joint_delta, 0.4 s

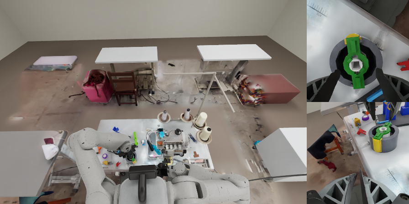R joints -94 -6 38 -139 47 6 10, 181 -23 127, 18 84 -52, 91 -34 -23, 10. L joints -40 -70 70 -120 -25 2 -30, 316 147 104, 2 -1 -100, -51 86 -2, 57. Camera -71 -56 1216, 66 -2 -75, -5 -100 -2

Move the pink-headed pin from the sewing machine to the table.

R453729443498555224392506 L500500500500500500500501
